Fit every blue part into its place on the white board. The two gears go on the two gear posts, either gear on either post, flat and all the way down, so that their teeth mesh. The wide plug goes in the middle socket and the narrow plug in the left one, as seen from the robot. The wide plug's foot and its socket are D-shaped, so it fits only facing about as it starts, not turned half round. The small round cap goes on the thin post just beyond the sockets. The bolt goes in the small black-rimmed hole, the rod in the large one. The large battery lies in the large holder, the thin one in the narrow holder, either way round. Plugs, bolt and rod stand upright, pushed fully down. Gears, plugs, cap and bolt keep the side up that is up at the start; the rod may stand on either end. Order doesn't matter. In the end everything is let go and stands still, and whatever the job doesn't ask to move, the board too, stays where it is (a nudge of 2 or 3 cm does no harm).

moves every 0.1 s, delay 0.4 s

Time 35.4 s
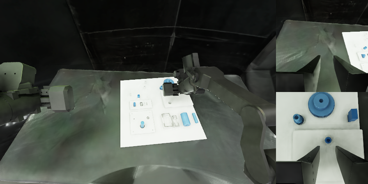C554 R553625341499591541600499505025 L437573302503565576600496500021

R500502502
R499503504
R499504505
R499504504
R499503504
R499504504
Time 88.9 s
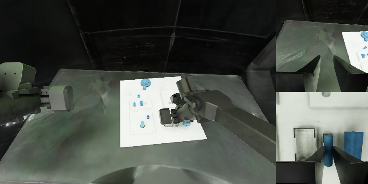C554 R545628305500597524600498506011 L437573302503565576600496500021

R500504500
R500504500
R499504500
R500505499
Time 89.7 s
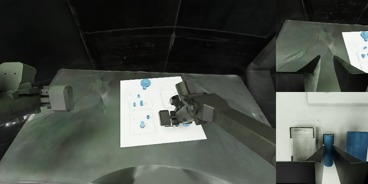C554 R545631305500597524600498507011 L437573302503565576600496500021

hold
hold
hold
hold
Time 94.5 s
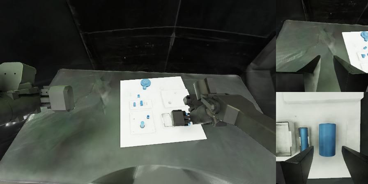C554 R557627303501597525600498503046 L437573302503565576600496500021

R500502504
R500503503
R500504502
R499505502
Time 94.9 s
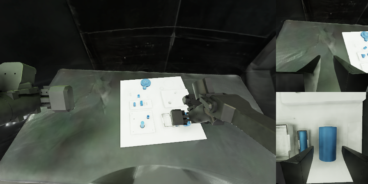C554 R557628304501597525600498503046 L437573302503565576600496500021

R500505502
R500505502
R500504502
R500504501
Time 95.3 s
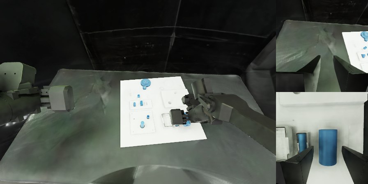C554 R557630305501597525600498503046 L437573302503565576600496500021

R500503501
hold
hold
hold
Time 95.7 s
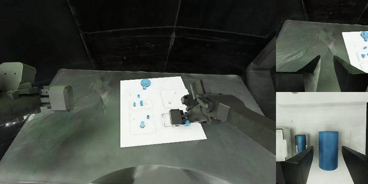C554 R557631306501597525600498503046 L437573302503565576600496500021

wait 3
R500500500500500500481
R500499500501500501481
R500500500500500500493
hold
hold
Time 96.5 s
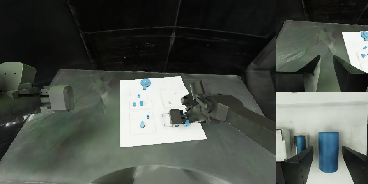C554 R557632306501597525600498503040 L437573302503565576600496500021

hold
R500494500500500500507
R500488499
R500484500
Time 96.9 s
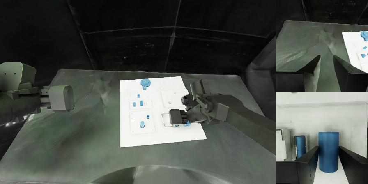C554 R557632306501597525600498503030 L437573302503565576600496500021

R500486500
R500493501
R500497501
hold
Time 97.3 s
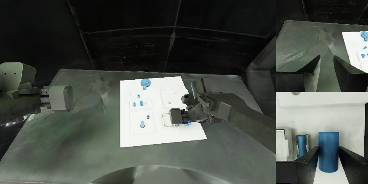C554 R557629306501597524600498503030 L437573302503565576600496500021

hold
hold
hold
hold
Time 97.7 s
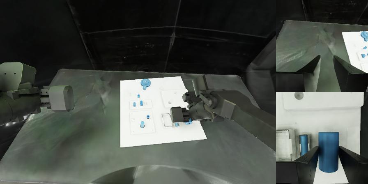C554 R557627306501597525600498503030 L437573302503565576600496500021

R485499501
R455497501500498501500
R430495497499496500500
R439496494499497500500
R471497496
R497500500
R502500501
hold
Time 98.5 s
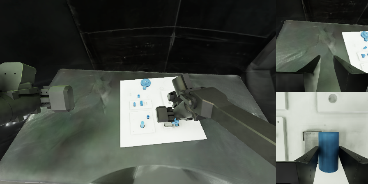C554 R539625306500597524600498507030 L437573302503565576600496500021

hold
hold
hold
R500503500
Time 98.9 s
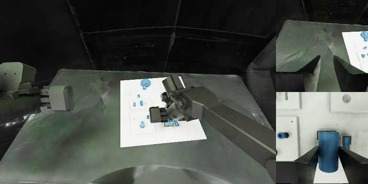C554 R535625306500597524600498506030 L437573302503565576600496500021

R499505499
R500504500
R501503500
R500504500
R500505500
R500504500
R500505500
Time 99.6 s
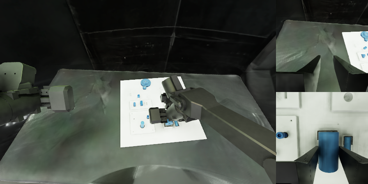C554 R535626306500597524600498506030 L437573302503565576600496500021

R500505500
R500505501
R500505500
R499505499
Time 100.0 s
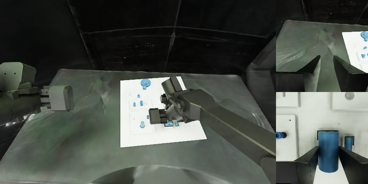C554 R535628306500597524600498506030 L437573302503565576600496500021

R500505499
R500502500
hold
hold
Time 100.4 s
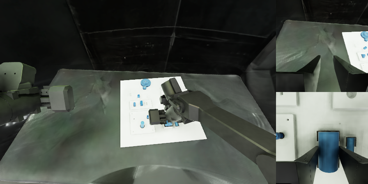C554 R535630306500597524600498506030 L437573302503565576600496500021

hold
hold
hold
hold
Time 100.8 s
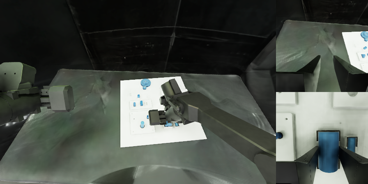C554 R535631306500597524600498506030 L437573302503565576600496500021

hold
R500500500500500500514
R500501500500500500513
R499501500499500500507
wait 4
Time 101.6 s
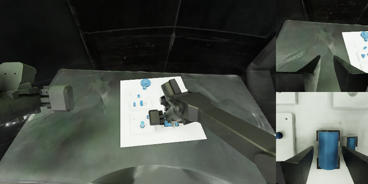C554 R535631306500597524600498506043 L437573302503565576600496500021

hold
R500494500
R500488499
R501485498
R500484498
R500491499
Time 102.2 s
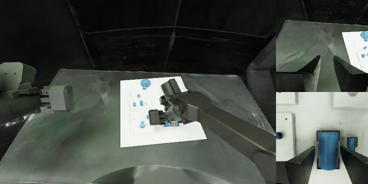C554 R535630306501597523600498506041 L437573302503565576600496500021

R500497499
hold
hold
hold
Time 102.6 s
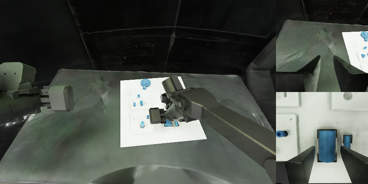C554 R535625305501597523600498506041 L437573302503565576600496500021

hold
R503493502502500501500
R511476507507501502500
R522454510514503504500
R533435509520503504500
R540423504524504504500
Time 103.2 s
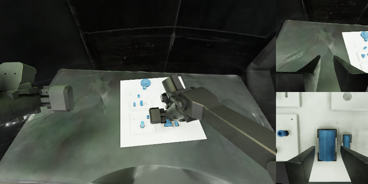C554 R535625305500597523600498506041 L437573302503565576600496500021

R543418496526504502500
R543421488525504500500
R538431482523504498500
R528446481518503498500
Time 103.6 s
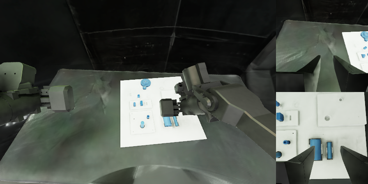C554 R545605308498590544600501503041 L437573302503565576600496500021

R516468485511502498500
R506487493505501499500
R501498498
hold
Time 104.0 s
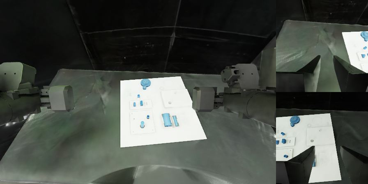C554 R561575303501571571600501497041 L437573302503565576600496500021

hold
hold
hold
hold
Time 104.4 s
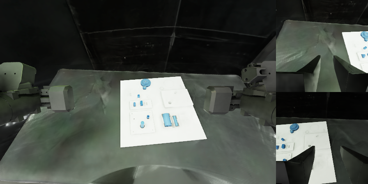C554 R564569300503565576600500496041 L437573302503565576600496500021

hold
hold
hold
hold
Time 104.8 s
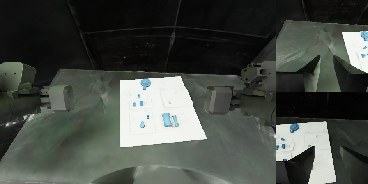C554 R564569300503565576600500496041 L437573302503565576600496500021

hold
hold
hold
hold
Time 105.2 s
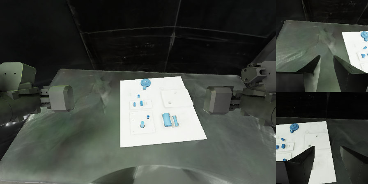C554 R564569300503565576600500496041 L437573302503565576600496500021

done
